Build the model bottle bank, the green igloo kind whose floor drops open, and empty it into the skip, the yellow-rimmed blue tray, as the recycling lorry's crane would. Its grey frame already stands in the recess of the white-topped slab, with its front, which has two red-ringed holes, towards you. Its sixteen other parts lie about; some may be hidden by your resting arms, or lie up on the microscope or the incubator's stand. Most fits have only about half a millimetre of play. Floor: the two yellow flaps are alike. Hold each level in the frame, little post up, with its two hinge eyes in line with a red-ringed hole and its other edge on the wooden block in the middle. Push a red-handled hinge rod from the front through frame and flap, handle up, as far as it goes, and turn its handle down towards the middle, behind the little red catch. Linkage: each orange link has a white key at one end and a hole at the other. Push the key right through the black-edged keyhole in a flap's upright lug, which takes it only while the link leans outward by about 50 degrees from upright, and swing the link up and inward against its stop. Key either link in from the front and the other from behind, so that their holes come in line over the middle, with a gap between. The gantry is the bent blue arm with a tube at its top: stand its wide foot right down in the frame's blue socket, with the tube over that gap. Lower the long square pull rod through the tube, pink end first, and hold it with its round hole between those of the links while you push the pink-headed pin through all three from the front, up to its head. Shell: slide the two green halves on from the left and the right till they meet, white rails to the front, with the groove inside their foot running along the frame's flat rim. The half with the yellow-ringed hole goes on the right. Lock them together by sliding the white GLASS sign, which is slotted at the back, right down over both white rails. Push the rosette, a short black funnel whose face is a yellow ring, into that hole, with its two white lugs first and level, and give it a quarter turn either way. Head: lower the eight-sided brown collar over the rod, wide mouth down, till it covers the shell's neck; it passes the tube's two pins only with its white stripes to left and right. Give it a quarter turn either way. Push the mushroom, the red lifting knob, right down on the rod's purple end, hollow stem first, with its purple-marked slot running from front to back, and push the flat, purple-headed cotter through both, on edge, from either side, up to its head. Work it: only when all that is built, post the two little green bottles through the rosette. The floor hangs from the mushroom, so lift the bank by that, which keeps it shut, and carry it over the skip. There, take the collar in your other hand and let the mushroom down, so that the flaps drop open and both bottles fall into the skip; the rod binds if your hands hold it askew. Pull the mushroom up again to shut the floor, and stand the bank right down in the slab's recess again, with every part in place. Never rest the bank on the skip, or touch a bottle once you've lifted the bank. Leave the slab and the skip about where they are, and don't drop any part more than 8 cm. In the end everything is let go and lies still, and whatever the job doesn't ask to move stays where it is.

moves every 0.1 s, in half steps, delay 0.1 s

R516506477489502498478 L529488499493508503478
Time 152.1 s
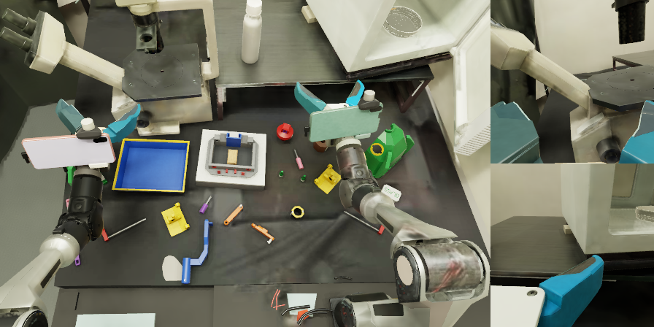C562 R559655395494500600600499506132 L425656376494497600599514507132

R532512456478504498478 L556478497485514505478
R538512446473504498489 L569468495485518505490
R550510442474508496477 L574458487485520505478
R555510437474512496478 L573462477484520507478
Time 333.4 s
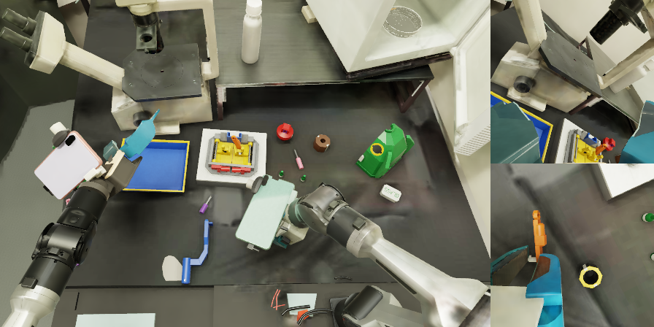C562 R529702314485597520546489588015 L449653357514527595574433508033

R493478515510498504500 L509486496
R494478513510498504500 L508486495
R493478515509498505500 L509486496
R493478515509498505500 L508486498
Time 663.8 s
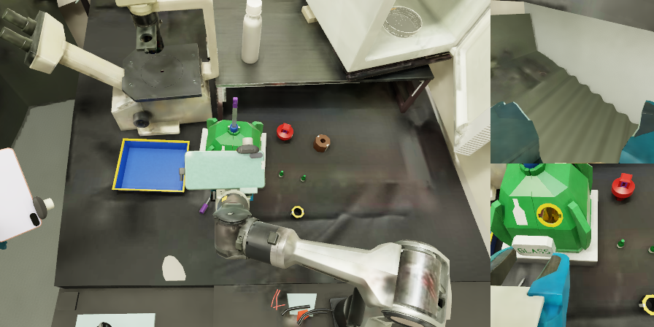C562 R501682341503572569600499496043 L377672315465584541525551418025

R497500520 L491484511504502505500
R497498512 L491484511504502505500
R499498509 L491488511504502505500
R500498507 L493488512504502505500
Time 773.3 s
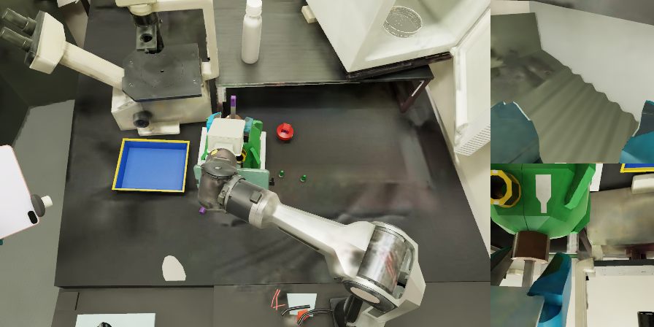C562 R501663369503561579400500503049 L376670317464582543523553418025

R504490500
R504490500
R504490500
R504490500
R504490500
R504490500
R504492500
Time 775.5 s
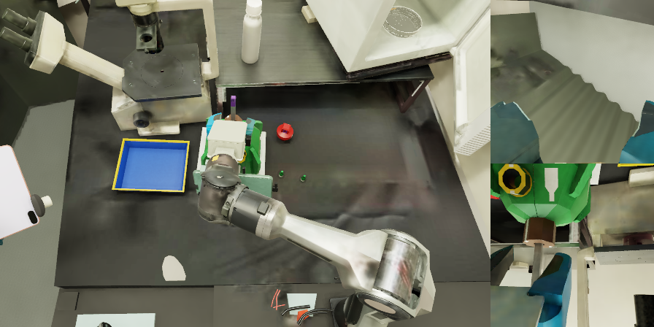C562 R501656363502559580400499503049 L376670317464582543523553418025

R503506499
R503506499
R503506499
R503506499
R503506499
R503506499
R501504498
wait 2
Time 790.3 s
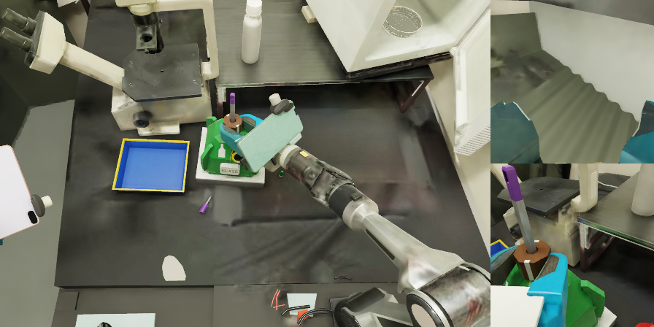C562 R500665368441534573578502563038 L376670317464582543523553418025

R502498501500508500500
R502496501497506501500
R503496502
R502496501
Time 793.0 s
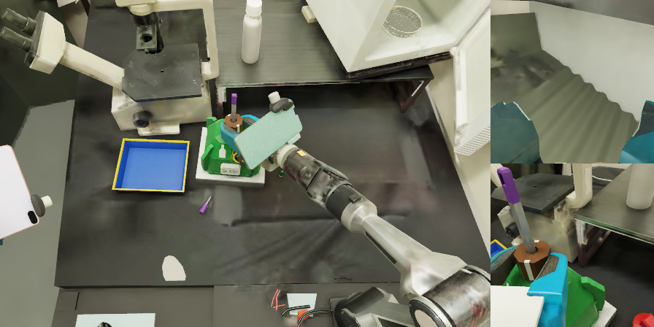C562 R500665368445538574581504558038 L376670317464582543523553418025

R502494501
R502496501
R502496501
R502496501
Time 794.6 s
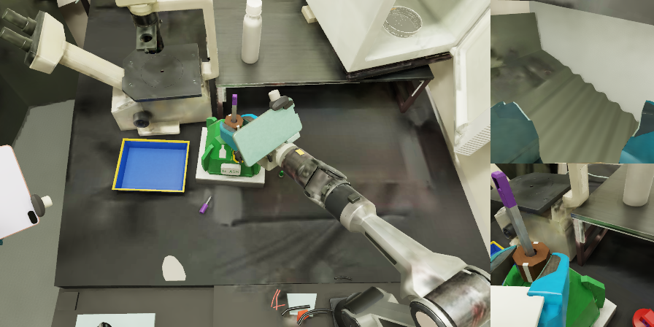C562 R501664369447539575583505556045 L376670317464582543523553418025

hold
R498506496
R498506496
R498506496
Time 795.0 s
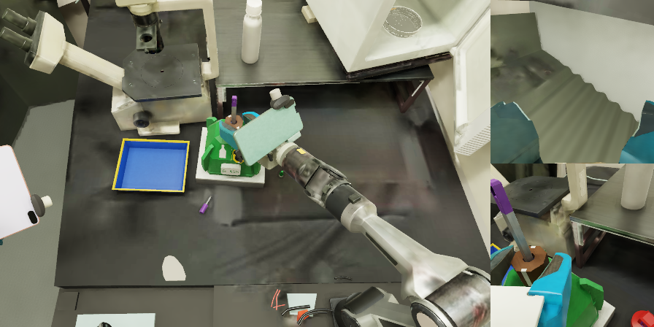C562 R501663369447538576583505555049 L376670317464582543523553418025

R498506496
R498506496
R498506496
R498506496
R498506496
R498504496
R499504497
R499504497
hold
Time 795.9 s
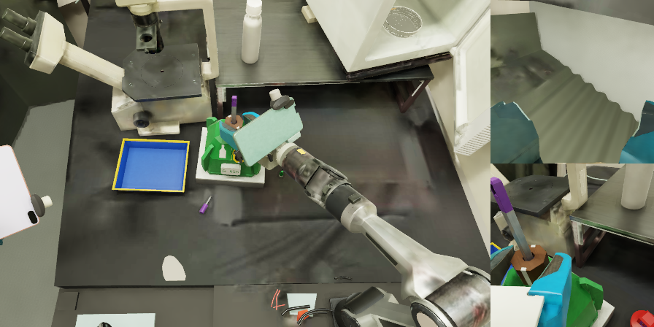C562 R501663369447538576583504555049 L376670317464582543523553418025

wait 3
R501498494
R505494489
R509492485
R510490483
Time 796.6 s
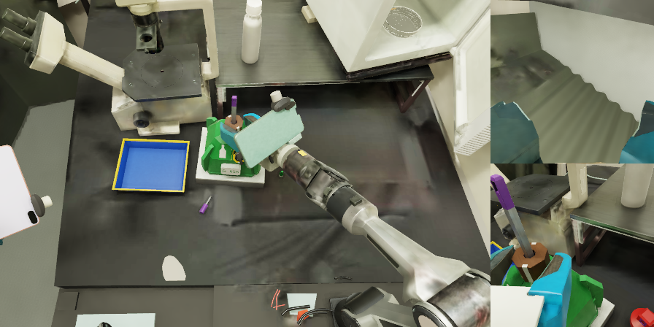C562 R502663368447538576583505556049 L376670317464582543523553418025

R512494484
R511498490
R512500491
R515500491498504499500
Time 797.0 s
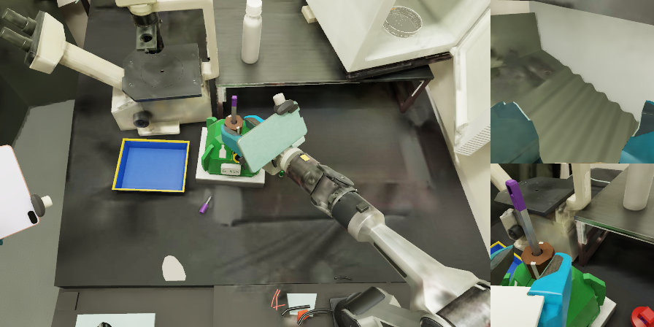C562 R502661365446537575582505557049 L376670317464582543523553418025

R518498490
R517498492
R512500496
R508504498
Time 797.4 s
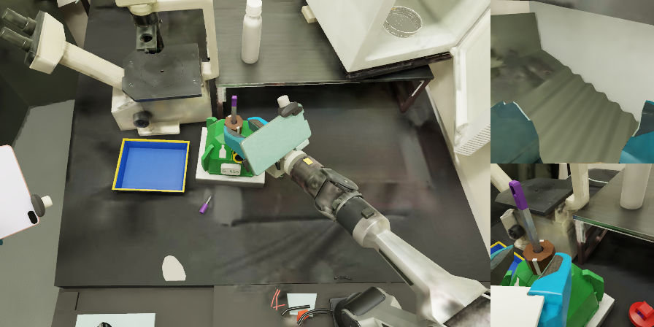C562 R504660363447537576583505556049 L376670317464582543523553418025

R507506500
R506506501
R506504501
R505502503
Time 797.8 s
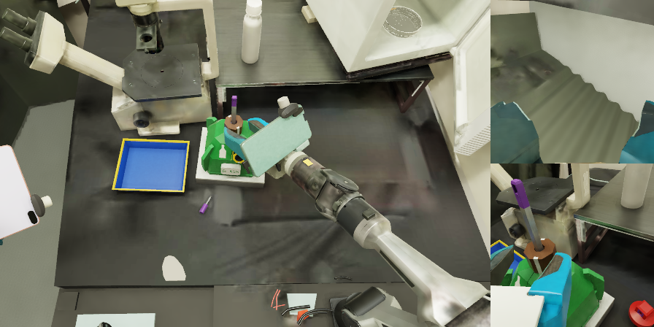C562 R504660363447537576583505556049 L376670317464582543523553418025

R505502503
R506502501
R506502501
R505502503
R505504503
R505504503
R505504503
R516496493495510509496 L515506509502508501500
R526486485488520519500 L532512520502518501500
R541476471479532534492 L563520534505534503509
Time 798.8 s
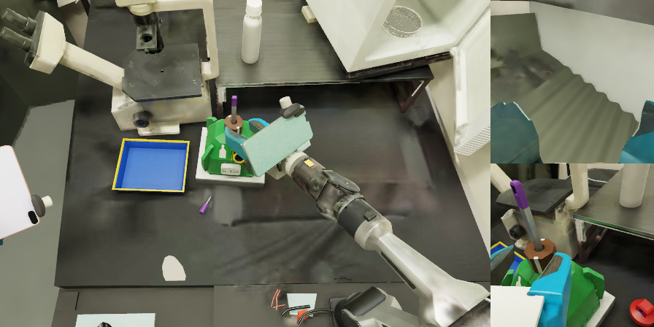C562 R505659362447537577584508554047 L376670317464582544522553418025

R551472463473540544494 L588524545510546504509
R563480454464548555492 L610526551515556507509
R566490454459550559494 L623524557517560510506
R552498469470540545500 L588514540514542508500
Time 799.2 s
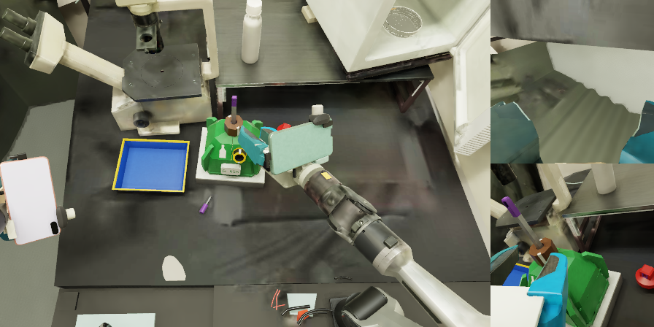C562 R513654355454537581587536532037 L390675323475580555499557418037

R558508470470542545494 L590506537515542509506
R564514464464546551494 L604504538520546513505
R571530457454552559492 L628502541527556517507
R573544453448554562495 L637500537531560519505
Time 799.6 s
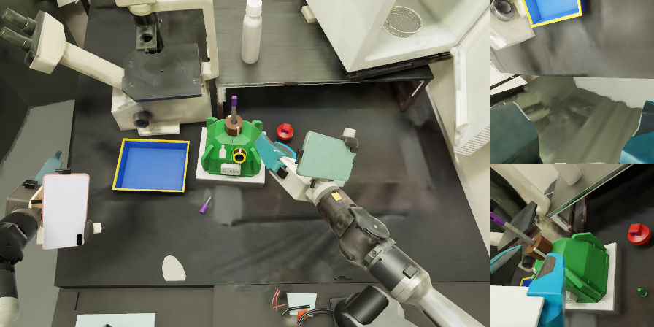C562 R522654349463540584578563504029 L407678330487573567474562426045

R567566452442554563500 L638488531535560524500
R558576451439554561500 L639478527538558526500
R545590462439554561500 L634468519543556529500
R534600472440556559500 L633460513545554530500
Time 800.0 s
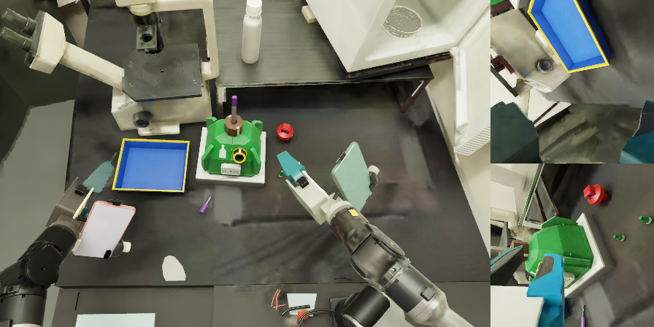C562 R532664341471554579548580462026 L430677334506559580443568454048

R531604514455556557500 L626448509548550532500
R530604551468554553500 L622438507550546533500
R522584572489540545500 L613428511551538536500
R512560576505526538500 L605420516550534538500
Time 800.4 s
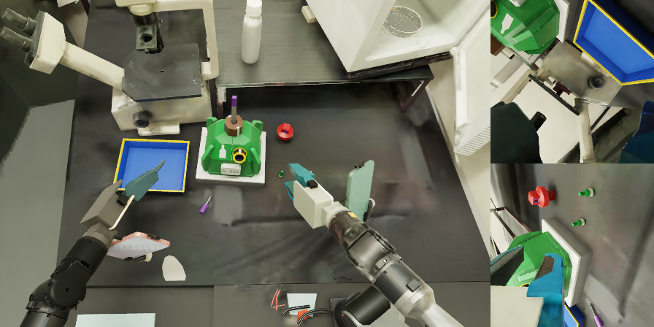C562 R538680342476565573507576435026 L454669336524539589422563493048

R501536555511512528500 L600422529544526539500
R492518535514504520500 L601428541539520540500
R490508520510502511500 L603442558531510545500
R499504513507504504500 L601452569525502543500
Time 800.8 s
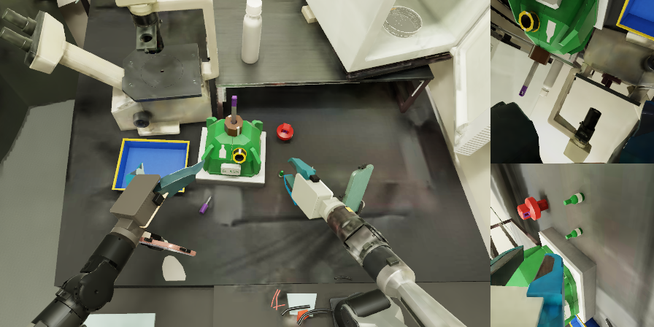C562 R538688350471559576491577437026 L473657340534523591412542522048

R504502509 L598480577517494545500
R500504504 L598504577509490546500
R499506502 L586524570505490541500
R499506502 L574538559503490537500
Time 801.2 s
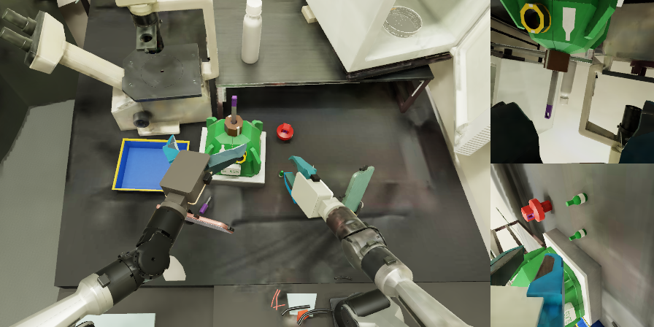C562 R539687351472557577488578439026 L491656353528524593404516524048

R499506502 L553538544499490528500
R497506501 L538532533499492521500
R497506501 L519516519500494512500
R497506501 L506504509501496506500
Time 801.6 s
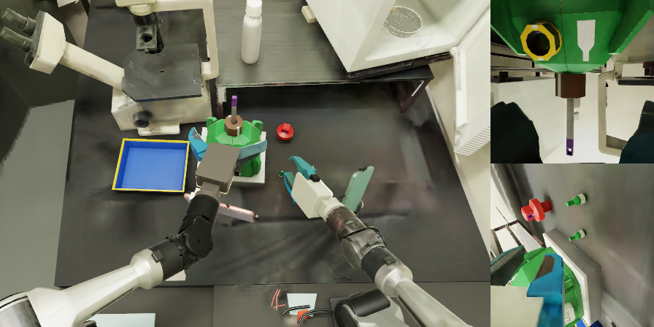C562 R539688351472557577489578439026 L500662360520528594402501520048

R499506502
R499506502
R499506502
R498506503
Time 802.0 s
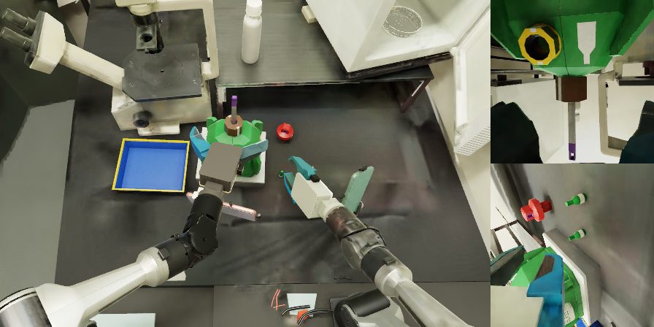C562 R539688351472557577489578439026 L501663361518528594402499519048

R498506503
R499504502
hold
hold
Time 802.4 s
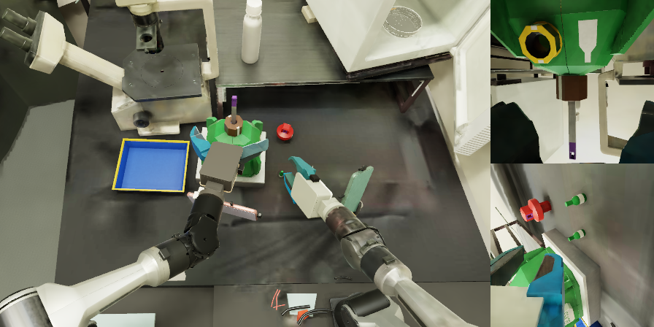C562 R539688351472557577489578439026 L501663361518527594402499519048

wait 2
L504504509
L505506519
L503506525
L502506527
L501504524
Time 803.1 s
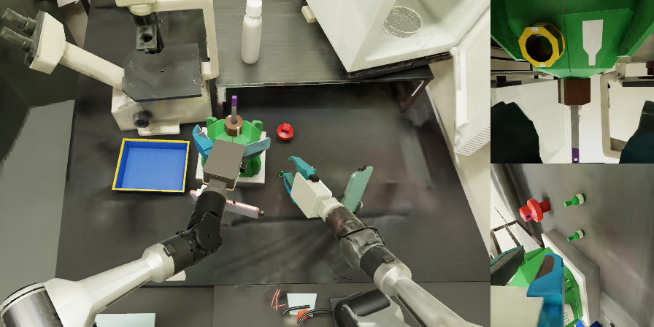C562 R539688351472557577489578438026 L502663363518527595402498519048

L505506522
L506506520
L505506519
L504504517
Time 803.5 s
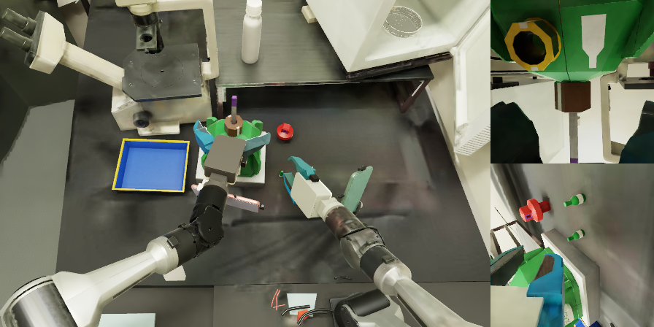C562 R539688351472557577489578438026 L502664366517527595402498519048

L503504511
L501502506
L501502503
hold
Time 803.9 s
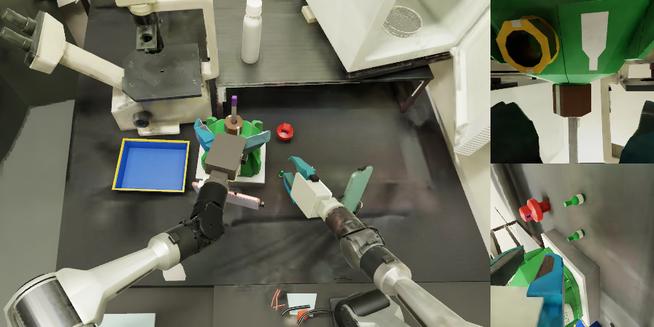C562 R539688351472557577489578438026 L502665368517527595402498518048

hold
hold
hold
hold
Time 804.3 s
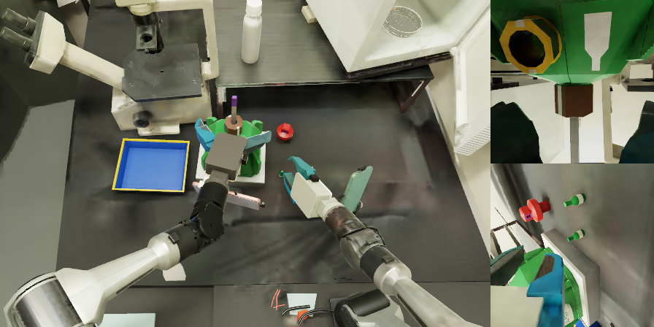C562 R539688351472557577489578438026 L503665368518528594402498519048

hold
L500500500500500500494
L500500500500500500494
L500500500500500500488
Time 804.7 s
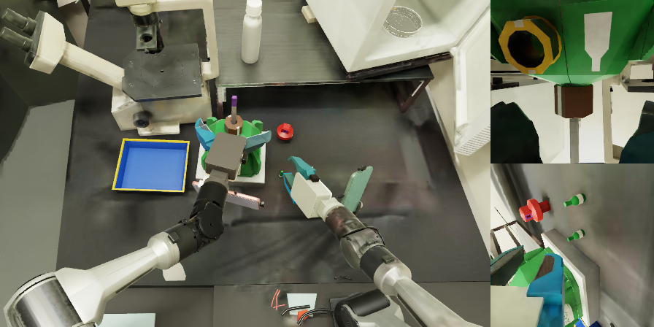C562 R539688351472557577489578438026 L503665368518528594402499520044

L500500500500500500488
L500500500500500500488
L500500500500500500494
L500500500500500500494
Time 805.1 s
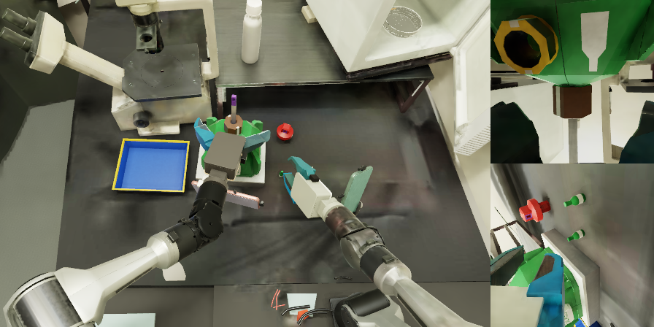C562 R539688351472557577489578438026 L502665368518528594402499519039

L500500500500500500494
L500500500500500500504
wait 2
L500502500497512501500
L503502499496522502500
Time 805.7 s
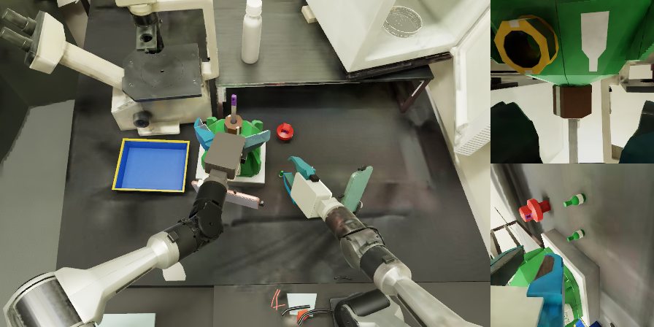C562 R539688351472557577489578438026 L503665368519528594402499520039

L502504497496528502500
L503504495498528503500
L504502493499524502500
L502502492500520500500
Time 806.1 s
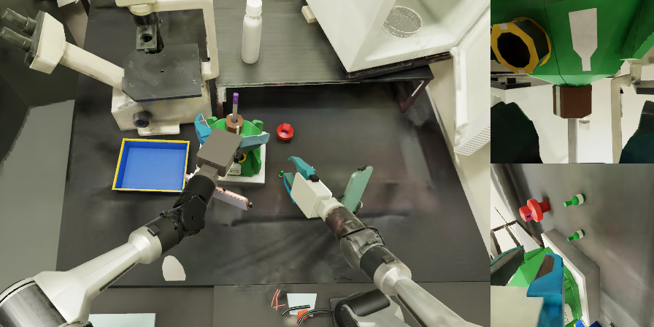C562 R539688351472557577489578438026 L503665369531529590406499533039

L501502494500520500500
L501502494500520500500
L502502492500518500500
L502502492500514500500
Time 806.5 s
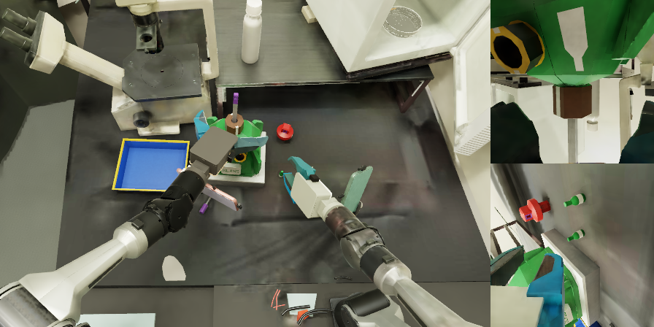C562 R539688351472557577489578438026 L503665369541529586410499544039

L501502494500512500500
L500502496500512500500
L501502494500512500500
L502502492500512500500
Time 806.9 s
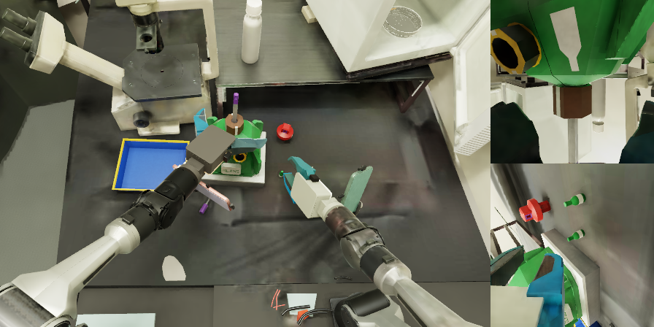C562 R539688351472557577489578438026 L504665369547529583413499550039

L501502494500512500500
L501502494498514499500
L503502495498514499500
L503502495498514499500
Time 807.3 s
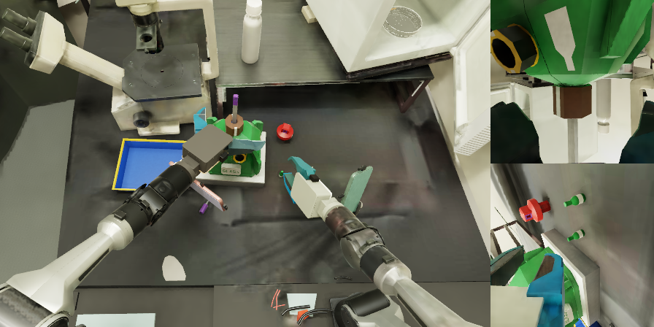C562 R539688351472557577489578438026 L504665368553529580417498556039

L503502495500514500500
L505502496500516500500
L507502497498518499500
L507502497498520499500
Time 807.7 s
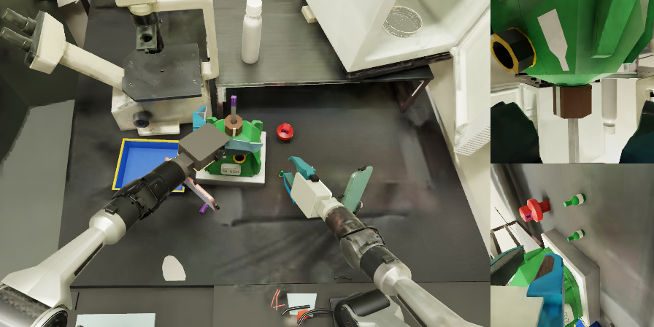C562 R539688351472557577489578438026 L503665368559530575422497562039

L505502496499522497500
L506502494499524497500
L505502496498520499500
L505502496498518499500
